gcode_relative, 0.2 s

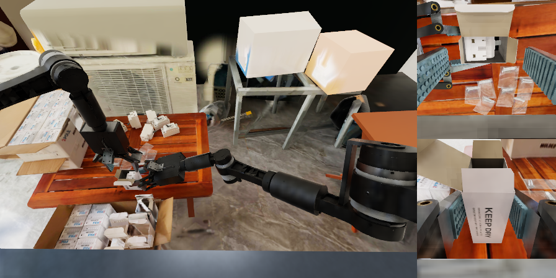R 469 276 59, 0 91 -41, 100 0 1, 38. L 470 287 123, 0 0 -100, 0 100 0, 77. Base. Camera 112 2 704, 65 0 -76, 1 -100 0

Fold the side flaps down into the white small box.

T1 G91 G1 X0.0 Y0.0 Z0.0 A0.0 B0.0 C0.0 S34.0
T2 G91 G1 X0.1 Y-0.4 Z-4.6 A0.0 B0.0 C0.0 S78.5
